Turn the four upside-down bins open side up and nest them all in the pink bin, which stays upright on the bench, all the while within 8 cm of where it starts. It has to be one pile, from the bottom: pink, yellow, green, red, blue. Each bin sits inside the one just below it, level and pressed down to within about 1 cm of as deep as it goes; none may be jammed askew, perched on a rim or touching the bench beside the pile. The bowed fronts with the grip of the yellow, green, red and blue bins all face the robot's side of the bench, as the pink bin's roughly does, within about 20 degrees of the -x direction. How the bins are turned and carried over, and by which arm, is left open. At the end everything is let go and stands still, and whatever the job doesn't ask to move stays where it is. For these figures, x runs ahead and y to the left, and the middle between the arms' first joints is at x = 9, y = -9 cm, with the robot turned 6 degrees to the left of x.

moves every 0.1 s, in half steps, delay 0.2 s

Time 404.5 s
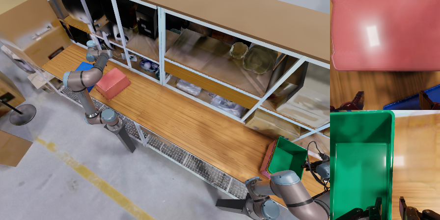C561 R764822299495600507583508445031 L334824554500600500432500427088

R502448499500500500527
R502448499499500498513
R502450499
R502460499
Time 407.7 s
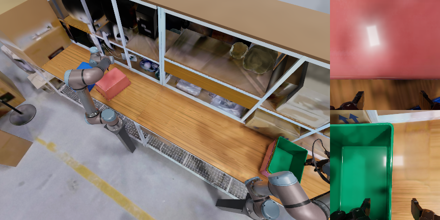C561 R765811299495600507583508445068 L334841553500600500432500427088

L526504477500498500500
L526502474
L530500469500496500500
L533500465500494500500
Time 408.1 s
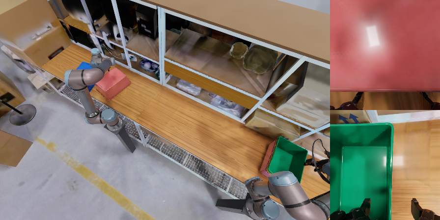C561 R765811299495600507583508445068 L337843550500600499432499427088

L534500464
L534500464500494500500
L534500464
L531500466
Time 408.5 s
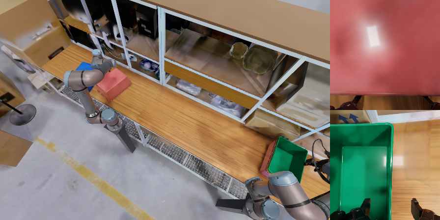C561 R765811299495600507583508445068 L340842547500600500433499425088

L531500466500496500500
L534500467500494500500
L535500466
L535500466
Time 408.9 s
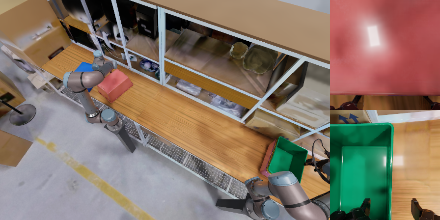C561 R765811299495600507583508445068 L344842542500600499435499424088

L537500465502494499500
L536500463
L536500463
L532500468500496500500
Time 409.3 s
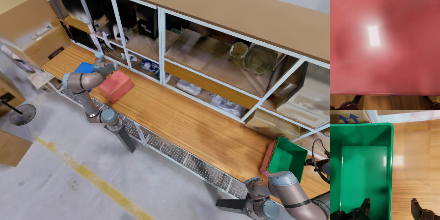C561 R765811299495600507583508445068 L348842539500600500436500423088

L532500468
L533500470500494500500
L535500469
L536500468
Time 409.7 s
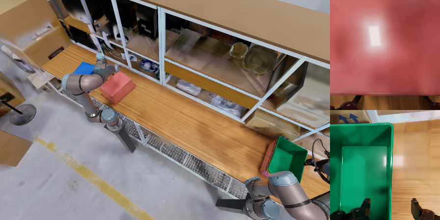C561 R765811299495600507583508445068 L352842535500600500438500422088

L538500467500494500500
L538500467
L538500467
L533500470
